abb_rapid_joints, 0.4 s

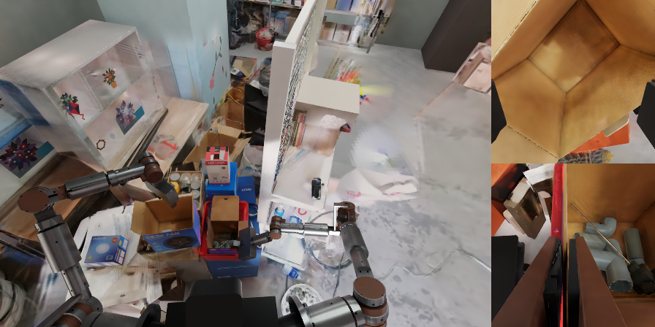R joints -35 66 4 -87 70 32 -16, 362 -16 192, 6 71 -70, 100 -7 2, 3. L joints -47 64 39 -92 -133 76 -20, 469 255 535, 1 0 -100, -63 -78 0, 72. Camera -72 -57 1453, 62 -4 -78, -6 -100 0
T_ROB_R: MoveAbsJ [-34.6,66.0,3.8,-86.8,69.7,32.2,-15.9], vmax, fine, tool0;
T_ROB_R: g_MoveTo 3.0;
T_ROB_L: MoveAbsJ [-47.2,64.4,38.9,-92.1,-132.8,76.4,-20.2], vmax, fine, tool0;
T_ROB_L: g_MoveTo 72.0;

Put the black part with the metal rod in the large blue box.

T_ROB_R: MoveAbsJ [-32.4,65.1,4.9,-91.3,66.0,34.7,-10.6], vmax, fine, tool0;
T_ROB_R: g_MoveTo 0.0;
